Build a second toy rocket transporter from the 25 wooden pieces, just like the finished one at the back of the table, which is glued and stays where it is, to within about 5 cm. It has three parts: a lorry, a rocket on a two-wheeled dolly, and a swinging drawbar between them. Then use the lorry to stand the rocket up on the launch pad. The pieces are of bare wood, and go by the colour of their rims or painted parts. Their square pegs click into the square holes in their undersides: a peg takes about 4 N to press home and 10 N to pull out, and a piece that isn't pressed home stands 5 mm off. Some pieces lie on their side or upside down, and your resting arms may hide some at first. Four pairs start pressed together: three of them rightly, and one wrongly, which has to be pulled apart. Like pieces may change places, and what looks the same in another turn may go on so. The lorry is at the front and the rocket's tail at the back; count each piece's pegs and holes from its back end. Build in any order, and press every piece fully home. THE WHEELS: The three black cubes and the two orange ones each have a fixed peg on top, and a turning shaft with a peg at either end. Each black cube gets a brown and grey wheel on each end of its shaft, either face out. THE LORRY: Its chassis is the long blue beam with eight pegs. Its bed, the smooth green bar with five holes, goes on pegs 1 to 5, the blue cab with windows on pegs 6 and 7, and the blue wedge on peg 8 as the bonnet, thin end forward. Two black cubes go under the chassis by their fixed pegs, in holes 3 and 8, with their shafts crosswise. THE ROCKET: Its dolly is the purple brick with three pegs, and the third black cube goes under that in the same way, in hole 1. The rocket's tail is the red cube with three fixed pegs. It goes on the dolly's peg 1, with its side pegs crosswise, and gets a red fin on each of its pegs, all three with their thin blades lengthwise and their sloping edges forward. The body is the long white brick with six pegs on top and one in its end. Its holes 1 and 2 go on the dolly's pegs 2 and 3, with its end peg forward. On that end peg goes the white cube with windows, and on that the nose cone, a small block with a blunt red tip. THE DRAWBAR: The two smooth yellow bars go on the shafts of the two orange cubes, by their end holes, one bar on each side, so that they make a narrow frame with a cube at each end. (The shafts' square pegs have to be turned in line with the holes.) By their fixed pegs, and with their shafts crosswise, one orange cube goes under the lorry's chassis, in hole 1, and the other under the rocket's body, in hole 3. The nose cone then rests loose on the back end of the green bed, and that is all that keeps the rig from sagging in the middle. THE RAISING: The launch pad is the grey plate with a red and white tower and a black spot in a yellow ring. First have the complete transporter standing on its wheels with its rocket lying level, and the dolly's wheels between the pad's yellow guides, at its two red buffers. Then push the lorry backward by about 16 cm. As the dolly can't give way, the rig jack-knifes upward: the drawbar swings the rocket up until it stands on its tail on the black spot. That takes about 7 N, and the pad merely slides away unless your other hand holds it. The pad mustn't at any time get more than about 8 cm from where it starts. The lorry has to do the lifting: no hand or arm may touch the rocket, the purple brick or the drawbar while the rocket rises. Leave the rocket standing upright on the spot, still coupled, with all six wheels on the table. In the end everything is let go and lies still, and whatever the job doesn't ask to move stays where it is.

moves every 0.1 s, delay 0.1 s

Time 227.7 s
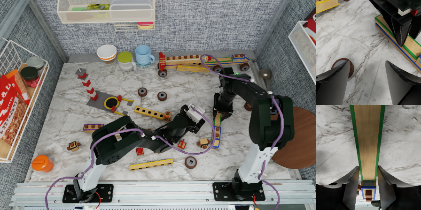C558 R569707360499600506597502477032 L543696362566515574573514433061

R504531491491500499490
R505536489490500499490
R505540488489500499490
R506544487488500498490
R506543486489500498490
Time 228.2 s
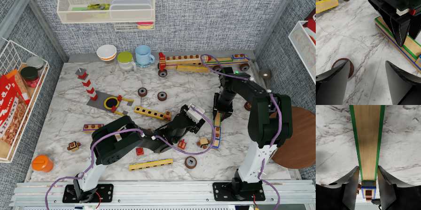C558 R569707360498600503597502477032 L543696362566515574573514433061

R506541487490500498490
R506540487491500498490
R506540487491500498490
R505531490494500498490
R504522493496500499490
R503514496498500499490
R502508498499500500490
R501500501502500500490
R500491504504500501490
R500492504504500501490
R500492504503500501490
R501492504503500500490
R501492504504500500490
R501492504504500500490
R501492504504500500490
R501492504503500500490
R501492504503500500490
R501492504503500500490
R501492504503500500490
R501492504503500500490
R500492504503500500490
R500492504503500501490
R501498502502500500490
R501503501500500500490
R502508499499500499490
